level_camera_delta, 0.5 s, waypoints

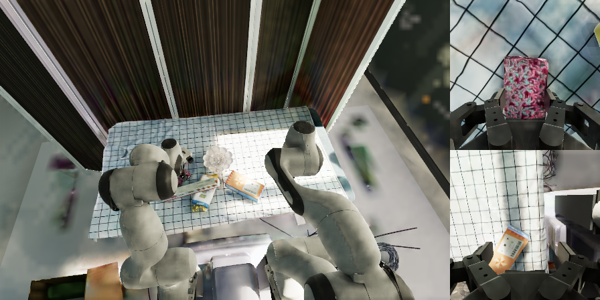R 245 942 480, -1 100 -1, 4 -1 -100, 85. L -263 1213 611, 0 100 0, 70 0 -72, 50. Camera 1241, -1 84 54, 100 1 0

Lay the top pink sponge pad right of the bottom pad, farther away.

L502484501500498500460
